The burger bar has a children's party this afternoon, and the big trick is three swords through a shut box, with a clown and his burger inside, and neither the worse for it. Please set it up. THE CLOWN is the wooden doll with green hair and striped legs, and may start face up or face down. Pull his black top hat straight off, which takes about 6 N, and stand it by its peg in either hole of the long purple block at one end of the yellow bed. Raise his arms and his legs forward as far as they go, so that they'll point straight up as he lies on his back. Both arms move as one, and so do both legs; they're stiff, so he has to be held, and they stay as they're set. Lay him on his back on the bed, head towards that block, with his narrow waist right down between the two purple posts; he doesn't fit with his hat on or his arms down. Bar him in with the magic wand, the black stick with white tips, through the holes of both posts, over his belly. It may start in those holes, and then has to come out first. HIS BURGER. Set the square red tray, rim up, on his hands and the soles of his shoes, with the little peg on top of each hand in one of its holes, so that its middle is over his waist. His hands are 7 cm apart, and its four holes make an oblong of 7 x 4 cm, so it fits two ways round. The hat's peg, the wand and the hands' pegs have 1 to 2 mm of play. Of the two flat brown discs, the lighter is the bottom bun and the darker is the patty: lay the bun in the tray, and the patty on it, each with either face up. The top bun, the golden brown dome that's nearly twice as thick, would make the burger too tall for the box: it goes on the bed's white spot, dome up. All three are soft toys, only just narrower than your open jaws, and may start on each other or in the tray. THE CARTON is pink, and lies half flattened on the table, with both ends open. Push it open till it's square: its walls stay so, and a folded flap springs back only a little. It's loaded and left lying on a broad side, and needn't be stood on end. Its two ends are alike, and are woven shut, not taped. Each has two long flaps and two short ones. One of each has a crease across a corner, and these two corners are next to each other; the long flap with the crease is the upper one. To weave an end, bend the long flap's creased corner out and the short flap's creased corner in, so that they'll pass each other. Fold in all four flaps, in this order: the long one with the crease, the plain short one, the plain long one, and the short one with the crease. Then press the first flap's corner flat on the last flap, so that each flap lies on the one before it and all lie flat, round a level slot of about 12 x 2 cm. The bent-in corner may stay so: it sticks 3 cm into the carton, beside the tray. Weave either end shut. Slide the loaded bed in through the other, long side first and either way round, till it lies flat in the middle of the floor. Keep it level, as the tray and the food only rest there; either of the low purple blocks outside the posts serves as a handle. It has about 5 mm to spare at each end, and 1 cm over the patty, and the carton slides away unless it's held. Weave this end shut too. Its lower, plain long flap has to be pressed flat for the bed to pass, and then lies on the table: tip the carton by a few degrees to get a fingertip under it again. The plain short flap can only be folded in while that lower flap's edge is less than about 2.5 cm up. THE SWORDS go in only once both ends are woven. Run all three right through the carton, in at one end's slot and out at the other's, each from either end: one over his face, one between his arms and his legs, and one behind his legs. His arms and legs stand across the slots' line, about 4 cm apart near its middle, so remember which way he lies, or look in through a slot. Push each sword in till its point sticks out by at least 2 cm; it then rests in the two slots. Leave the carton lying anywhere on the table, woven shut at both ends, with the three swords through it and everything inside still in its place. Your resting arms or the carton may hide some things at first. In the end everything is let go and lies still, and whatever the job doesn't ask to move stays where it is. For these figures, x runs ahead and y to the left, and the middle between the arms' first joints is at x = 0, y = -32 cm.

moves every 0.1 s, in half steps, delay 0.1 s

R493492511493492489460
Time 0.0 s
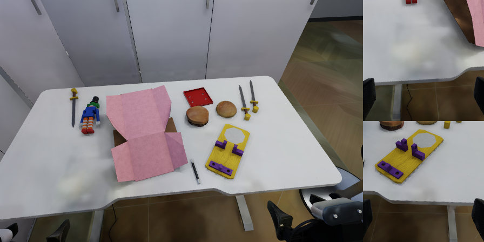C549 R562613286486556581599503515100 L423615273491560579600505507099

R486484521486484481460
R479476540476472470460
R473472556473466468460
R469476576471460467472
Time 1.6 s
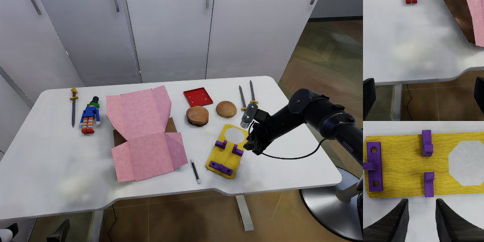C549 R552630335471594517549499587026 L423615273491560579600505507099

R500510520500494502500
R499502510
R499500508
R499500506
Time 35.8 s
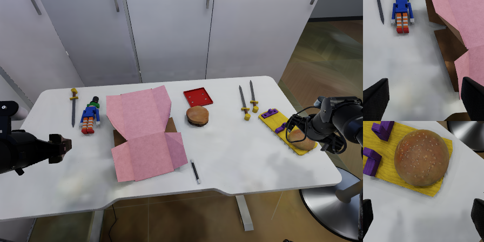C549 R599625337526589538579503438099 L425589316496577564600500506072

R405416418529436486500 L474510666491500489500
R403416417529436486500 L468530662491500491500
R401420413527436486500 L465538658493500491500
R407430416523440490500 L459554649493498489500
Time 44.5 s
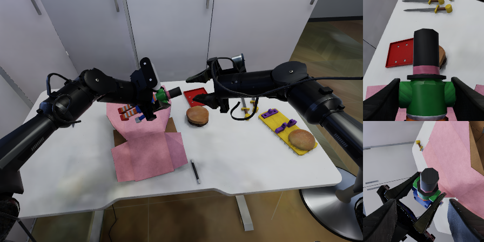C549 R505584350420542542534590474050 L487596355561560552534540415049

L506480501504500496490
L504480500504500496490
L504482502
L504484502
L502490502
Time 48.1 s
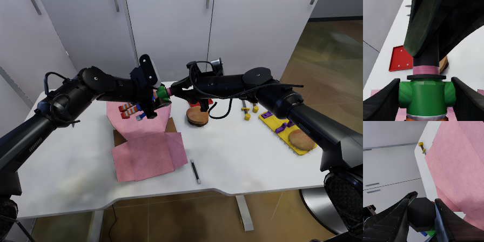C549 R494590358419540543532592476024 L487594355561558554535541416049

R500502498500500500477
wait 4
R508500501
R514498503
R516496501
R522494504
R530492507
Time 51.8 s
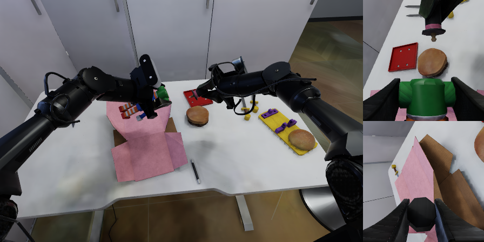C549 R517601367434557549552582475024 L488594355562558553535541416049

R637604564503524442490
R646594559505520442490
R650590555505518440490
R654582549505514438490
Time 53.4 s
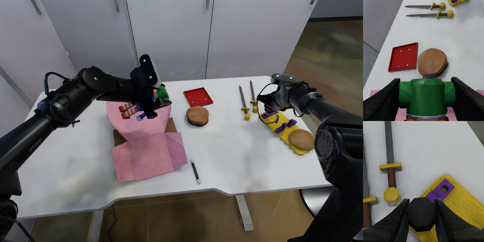C549 R590634386519578560596499470024 L488594355562558553535541416049

R497510508
R498508506
R498504504
R496502502
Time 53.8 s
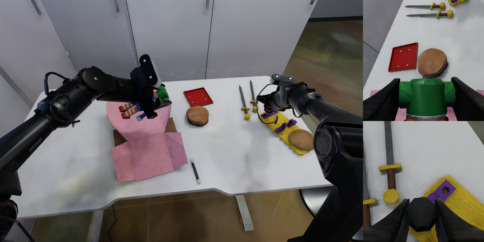C549 R590635387519577561595500470024 L488594355562558553535541416049

R498502500
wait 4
R498508500
R498514500
R498516498
R498518498502500500490
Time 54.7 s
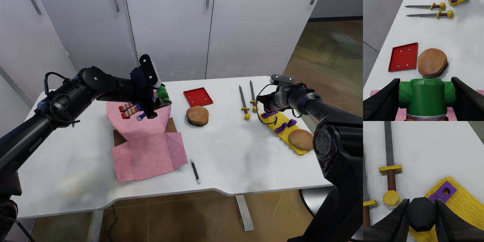C549 R590636387519577561595500470024 L488594355562558553535541416049

R498520498
R498516500
R498512498
R498506498
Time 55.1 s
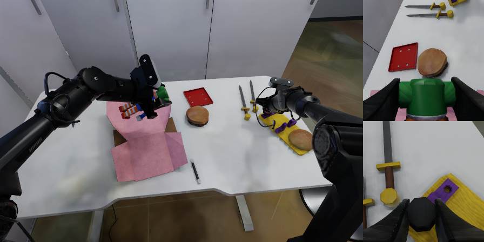C549 R590638387519576562595500470024 L488594355562558553535541416049

hold
hold
hold
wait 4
R500504500
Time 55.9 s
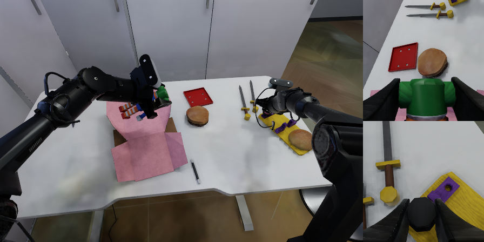C549 R590639387519576562595500470024 L488594355562558553535541416049

R500510500
R498514500
R498516500
R498516500
R500518500
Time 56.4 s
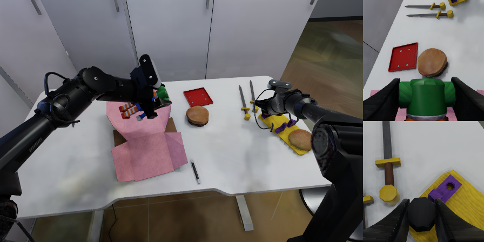C549 R589641387519576562595500470024 L488594355562558553535541416049

R500512500
R500506500
hold
hold
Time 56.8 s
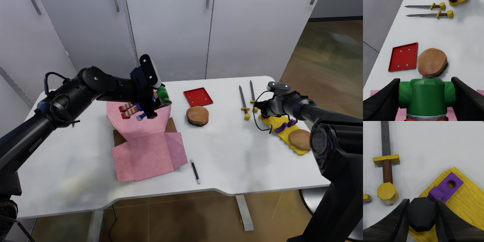C549 R589642387519576562595500470024 L488594355562558553535541416049

hold
R500502500500500500519
R500502500500500500519
R500502500500500500515
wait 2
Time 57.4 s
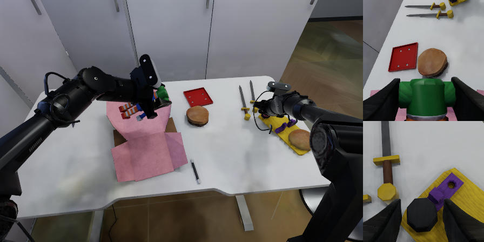C549 R589642387519576562595500470041 L488594355562558553535541416049

hold
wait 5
R500500500500500500523 L501500508491492489490
R500500500500500500523 L501500514480486480490
R500500500500500500512 L502502522467478467490
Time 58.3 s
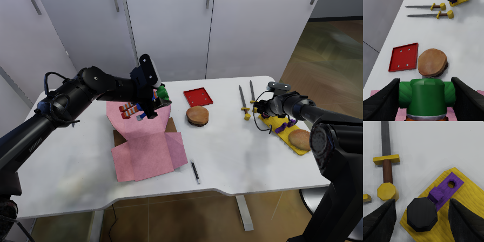C549 R589643387519576562595500470057 L488593355562557553536540416049

L500506528457472460490
L499510530454468456490
L499508532452468454490
R500476500 L501508532452468454490
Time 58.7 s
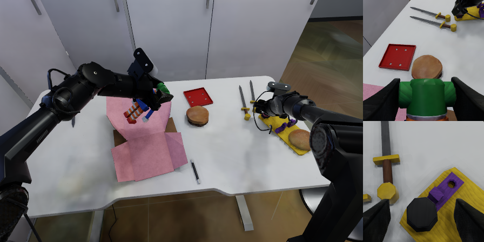C549 R589643387519576562595500470063 L488593360566555551556510418049

R500454500 L501506532452468454490
R490424503502502504500 L499506530452468454490
R477398508507506509500 L499506530452470454490
R453370508511508517500 L499506532452470454490
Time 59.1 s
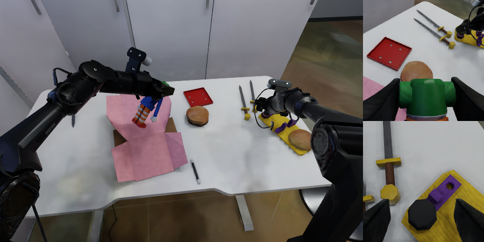C549 R588636387519576562595501469063 L488594365570551550568476430049

R435356507514508523500 L499506532452468454490
R414352497515510533500 L499504532452468454490
R399354489517510540500 L499504532452468452490
R381368482516510546500 L499504532452468452490
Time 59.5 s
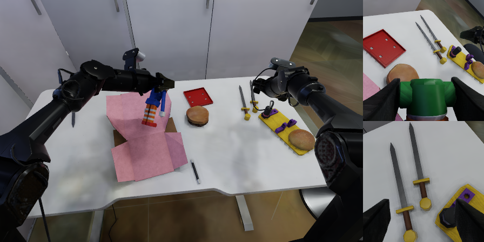C549 R576614389512573567593516466063 L488594370573547550569445452049

R371380479518510552500 L499504534454468452490
R362392472515510557500 L499502536454468454490
R358400468515510561500 L497502538454466454490
R357402458511510565500 L495502540454466454490
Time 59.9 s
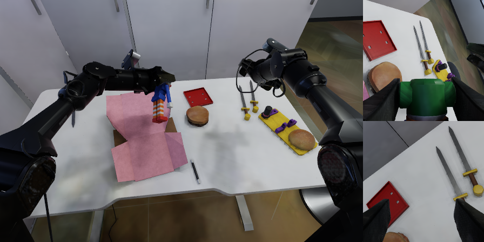C549 R554598386496568573582544464063 L488595375575542551558421479049

R358402450508508567500 L493502540454466454490
R363400438504506569500 L493502540454466454490
R367398431502506568500 L493502540454464454490
R372398421498504568500 L493502540454464454490
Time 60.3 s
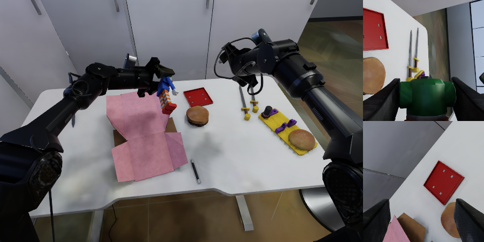C549 R534586380479561576563568463063 L488595379575538554542410506049

R377398415494502570500 L493502540454464452490
R382416406490498569500 L495502540456466454490
R384434398486494571500 L497502538456468454490
R402482403485494563500 L497502530463474463490
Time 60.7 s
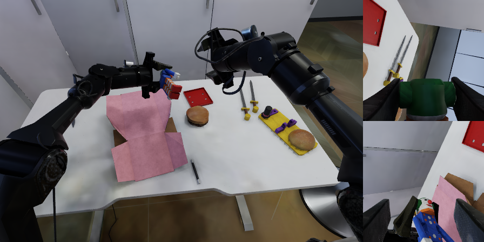C549 R513573367459552575533585459063 L487596385573535559517407534049

R417520415485494557500 L498502524470478469490
R443534435488498543500 L499502516482486480490
R462530451491500535500 L501502510491492489490
R482506470496500522500 L501502506495496494490
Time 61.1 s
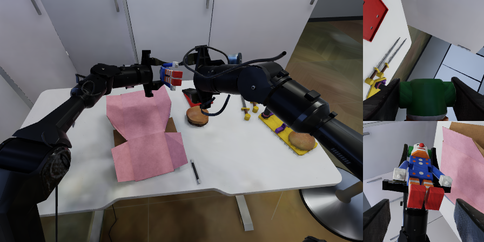C549 R500578354444545569511587452063 L486596388571533562500412548049

R493490485501500514500 L501502506496496496490
R499482492501500508500 L499502506496496496490
R501480494504500504500 L500504504
R501484494 L500504504
